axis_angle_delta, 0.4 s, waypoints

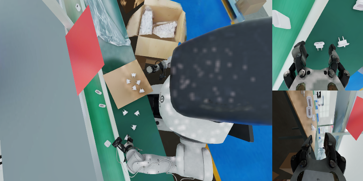R 172 -292 51, 87 50 0, 5 -8 100, 40. L 317 318 71, 39 -26 -88, -57 -82 -1, 73. Camera 246 52 1007, 2 -16 -99, -100 -9 0

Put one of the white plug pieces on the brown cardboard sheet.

right position: -0.8 -0.5 -3.9; rotation: -0.72 -0.52 0.46 5.7; gripper: 4.0
left position: -0.4 -0.4 -1.9; rotation: 0.40 0.63 -0.67 3.9; gripper: 7.2
